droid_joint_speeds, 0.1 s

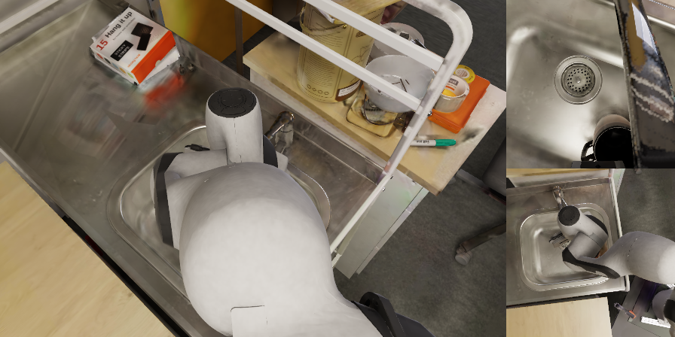R joints -8 10 -2 -132 0 142 72, 519 -88 119, 0 0 -100, -59 -80 0, 0. Camera 156 -14 837, 49 -14 -86, -28 -96 -1

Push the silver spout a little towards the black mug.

[-0.07, -0.08, -0.04, -0.12, 0.00, 0.04, -0.11, 1.00]
